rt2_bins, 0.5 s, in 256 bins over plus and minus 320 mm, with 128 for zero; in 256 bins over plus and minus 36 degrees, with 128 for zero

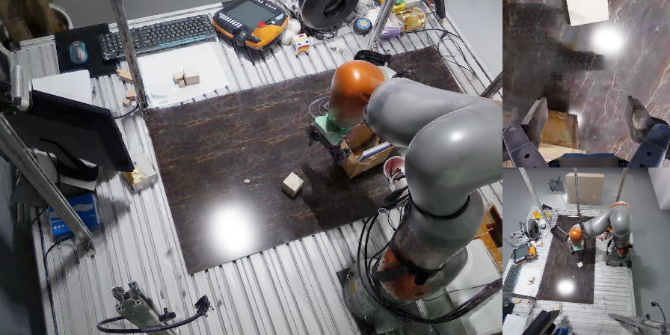R 440 25 127, 4 4 -100, 92 39 5, 79. Camera -88 536 1349, 40 -20 -89, -32 -94 7

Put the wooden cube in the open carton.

0 121 153 110 121 131 150 0
